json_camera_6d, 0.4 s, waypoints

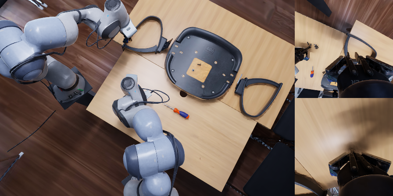R -94 -23 1347, 0 14 99, -76 64 -9, 5. L -101 -362 1229, 14 13 98, 12 -99 11, 28. Camera 1347, 0 -15 -99
{"right": {"position": [-0.094, -0.023, 1.347], "rotation": [0.651, 0.751, -0.111, -0.759, 0.645, -0.090], "gripper": 0.005}, "left": {"position": [-0.101, -0.362, 1.229], "rotation": [-0.983, -0.102, 0.153, 0.120, -0.986, 0.113], "gripper": 0.028}}

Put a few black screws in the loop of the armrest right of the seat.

{"right": {"position": [-0.086, -0.030, 1.322], "rotation": [0.632, 0.767, -0.116, -0.775, 0.625, -0.090], "gripper": 0.000}, "left": {"position": [-0.100, -0.362, 1.228], "rotation": [-0.983, -0.102, 0.154, 0.120, -0.986, 0.112], "gripper": 0.028}}
